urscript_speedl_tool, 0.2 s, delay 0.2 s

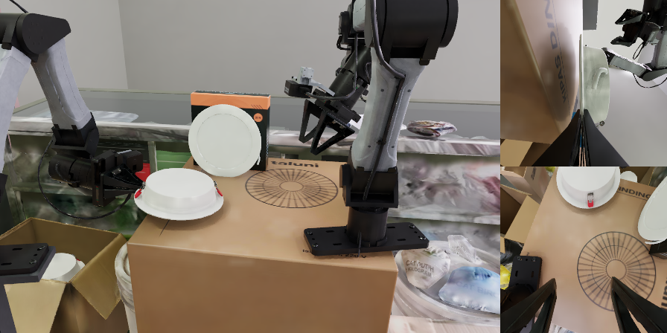R 115 247 738, -54 83 -11, -20 0 98, 65. L -213 340 729, 95 11 -29, 11 -99 -2, 4. Camera 375, 0 38 93, 100 0 0

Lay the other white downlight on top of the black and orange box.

speedl(in_tool([0.000, 0.000, 0.000, 0.00, 0.00, 0.00]), a=5) # right
rq_move(85) # right
speedl(in_tool([0.003, 0.214, -0.036, 0.07, 0.30, 0.03]), a=5) # left
rq_move(255) # left
